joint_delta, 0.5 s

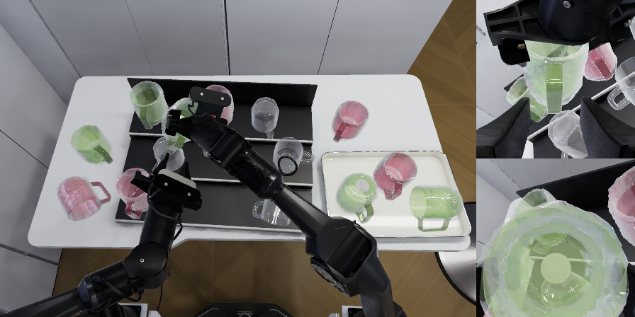R joints 51 118 -122 -16 43 60, 414 128 263, 68 48 -55, 17 -84 -52, 86. L joints -61 62 -46 80 57 -59, 293 146 276, 97 -2 -26, -17 -79 -59, 39. Camera -7 -7 881, 46 3 -89, 2 -100 -2

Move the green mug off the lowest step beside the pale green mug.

R500500500500500499459 L601554485540398472499
